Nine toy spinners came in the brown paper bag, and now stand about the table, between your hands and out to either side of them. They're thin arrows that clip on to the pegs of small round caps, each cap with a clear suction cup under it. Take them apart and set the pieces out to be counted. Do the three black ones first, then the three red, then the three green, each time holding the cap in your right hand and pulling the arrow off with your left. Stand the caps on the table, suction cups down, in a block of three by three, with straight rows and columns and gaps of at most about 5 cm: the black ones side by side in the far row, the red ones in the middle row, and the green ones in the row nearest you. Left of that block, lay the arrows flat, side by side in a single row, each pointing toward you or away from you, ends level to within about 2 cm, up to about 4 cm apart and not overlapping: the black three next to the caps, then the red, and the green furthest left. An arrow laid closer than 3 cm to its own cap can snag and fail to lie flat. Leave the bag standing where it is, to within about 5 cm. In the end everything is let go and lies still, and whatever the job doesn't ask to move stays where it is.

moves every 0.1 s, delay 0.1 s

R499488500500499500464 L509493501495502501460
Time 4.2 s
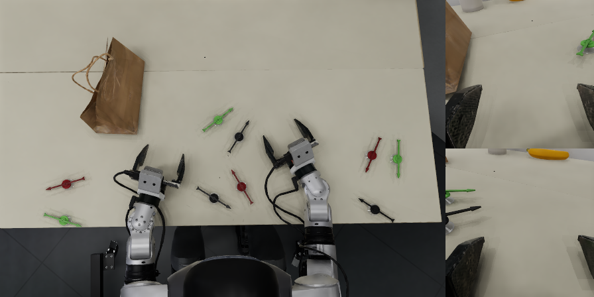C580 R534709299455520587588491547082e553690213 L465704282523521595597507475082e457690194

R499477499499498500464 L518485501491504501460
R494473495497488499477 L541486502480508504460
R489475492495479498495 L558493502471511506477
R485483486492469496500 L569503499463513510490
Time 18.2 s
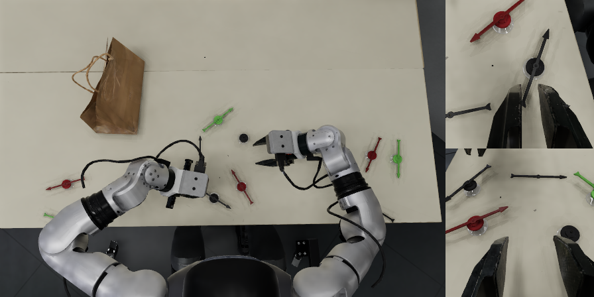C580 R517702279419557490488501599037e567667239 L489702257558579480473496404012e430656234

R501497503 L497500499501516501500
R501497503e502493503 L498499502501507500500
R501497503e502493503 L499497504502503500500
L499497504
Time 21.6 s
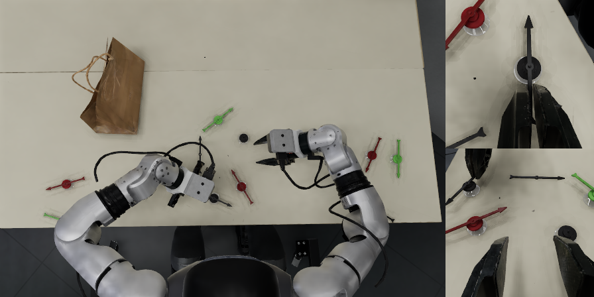C580 R518702280419557490488501599037e568666240 L491710255555579473460497409003e433661237

hold
L499489501
L499478501
L505469511500494500498
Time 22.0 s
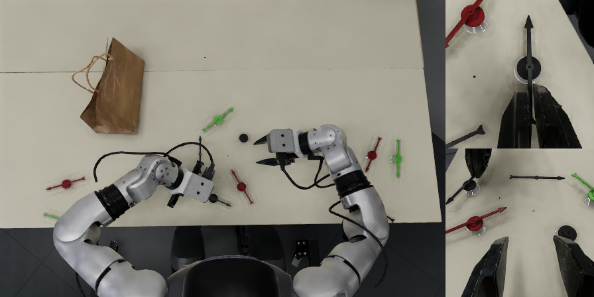C580 R518702280419557490488501599037e568666240 L490708256554580474461497408003e433660237

L512468519500487499498
L519475534500477499498
L523482543500470499498
L522490545500469499498
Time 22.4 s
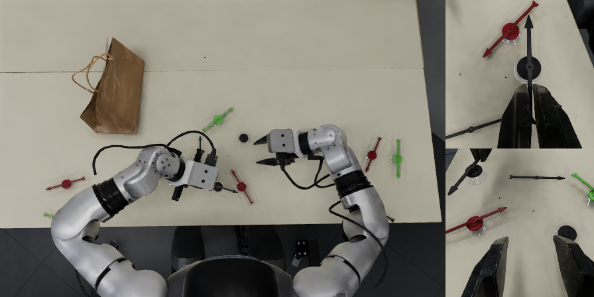C580 R518702280419557490488501599037e568666240 L496699265559580486481498402003e435657241

L516496541499471500498
R490501499 L511500531500479500498
R479502498e496499505 L507501523500485500498
R465502496e491501508 L503500514501492500498
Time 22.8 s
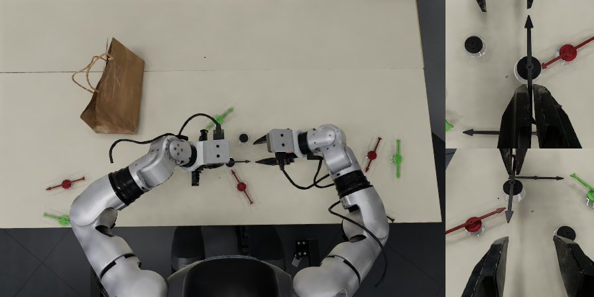C580 R516702280419558491489500599037e567666241 L500700276559581502508496400003e441659245

R458503494 L502497508501497499498
R464503494 L502496505
R474502496 L503495504e502503501
R487501497 L503495503
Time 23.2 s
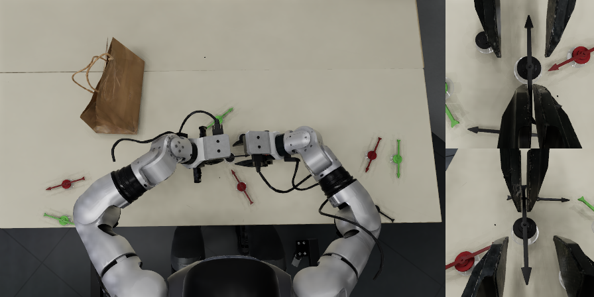C580 R504702279418557491489501599037e564667243 L500701277559580503511495401003e442660246

R493501498 L502495503
R497500499 L500497502
R498501499
R498500499
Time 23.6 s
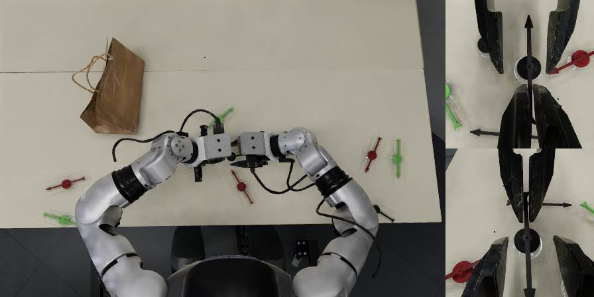C580 R503702279419557491489501599037e563667243 L500700278560580503511496401003e442660246

R498500499
hold
hold
hold
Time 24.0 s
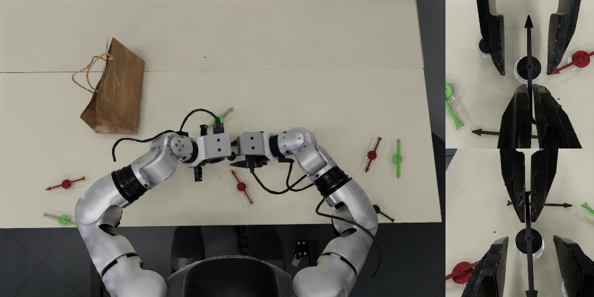C580 R502703279419557490489501599037e563667243 L500700278560580504511497401003e442660246

hold
R499499499500499500462
R498498498500499500462
R498498498500500500476
R498498498500500500477
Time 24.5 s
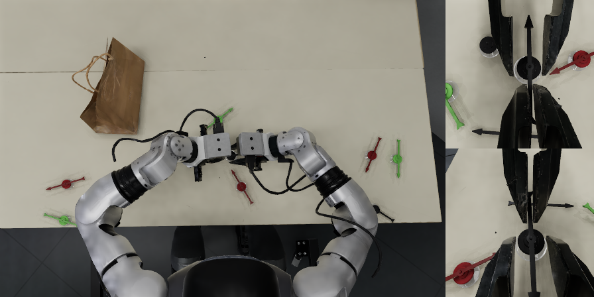C580 R502703278419558490489501599024e563667243 L500700278560580504511497401003e442660246

R498498499500500501477 L501491500
R498498500 L501481500500500498498
R507497500 L492476499501500495498
R516497501 L484475499502500492498
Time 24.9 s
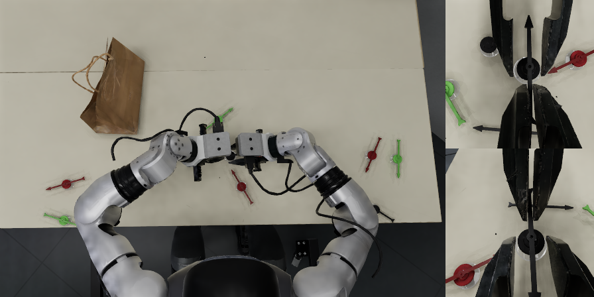C580 R502702278419558490488500599024e564667243 L500695278561579505511497401003e440659245

R523498504500506500490 L478486497501496494498
R524500507499512500490 L481494496500493496498
R520500509500521501490 L489502497500485498498
R516499512500527501490 L495507499500477499498
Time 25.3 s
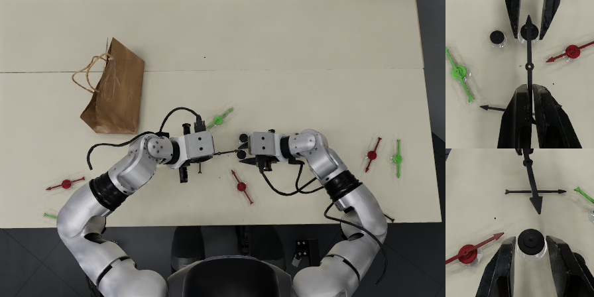C580 R510702280419559500500501600024e568666239 L492693278564576511520498402003e436660240

R515499514500532501490 L499510498500469499498
R515498515500534501490 L499510498500463500498
R516499515500535501490 L496510498500459500498
R517499515501535500490 L492510498500458502498
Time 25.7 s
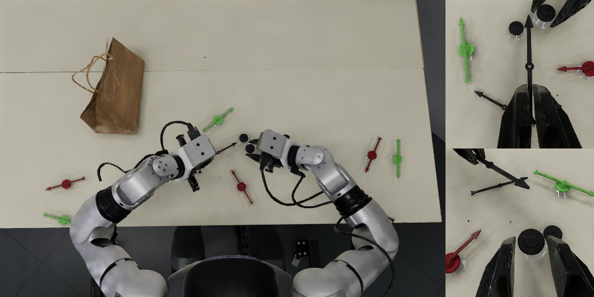C580 R515703285425558531539501592024e572667233 L494697277555575537559497419003e439670237

R516499515501534500490 L488511498499457503498
R516499514500532500490 L490512496498457502498
R514500511500528501490 L497514491496458499498
R514501509500525500490 L500515491497461499498e516516488
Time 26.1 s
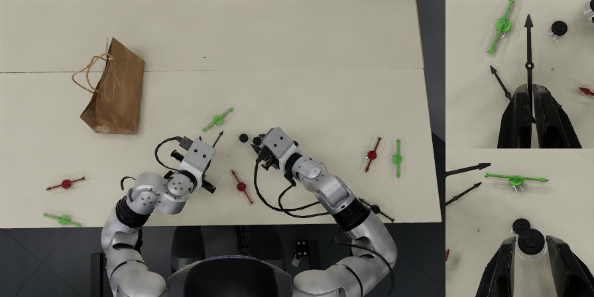C580 R520703290442558557571501571024e572671228 L491700278527575560591499459003e447680233

R512506508500520500490 L500513493499467500498e506504498
R510511507499517500490 L498512494499471501498
R506519505499511499490e489516494 L500519494498480501498
R504525504499506499490e489514495 L501530493496485500498
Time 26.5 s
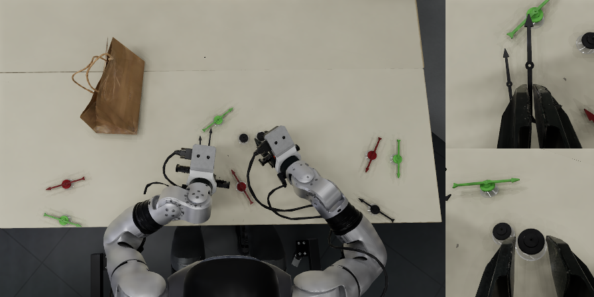C580 R521706292454558567583502555024e569675227 L489702279502574567600501495003e448681233

R505523504500503498490 L504533492496493499498
R505519502 L500524497499497501498
R502512499 L500514498
R501508498 L501508497
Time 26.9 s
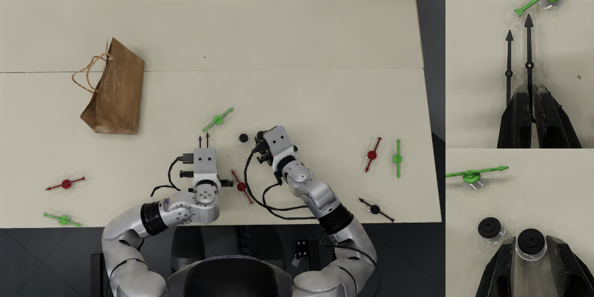C580 R523711294457558569585500552024e567678226 L490711278498576565600500502003e448681234

R501505497 L502504496
R501504497 L502504495
R501504497 L502504495
R501504497 L501502496
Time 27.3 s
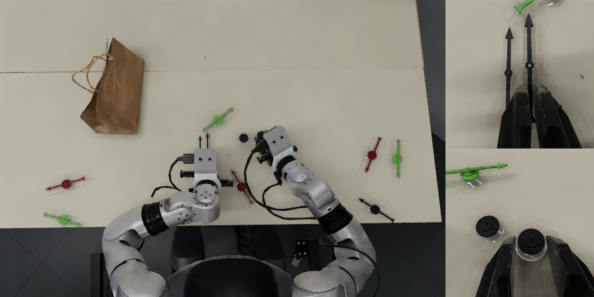C580 R523712294457558569585500552024e567678226 L490712277498576565600500502003e449681234

R501503498 L501501498
R501502499
hold
hold
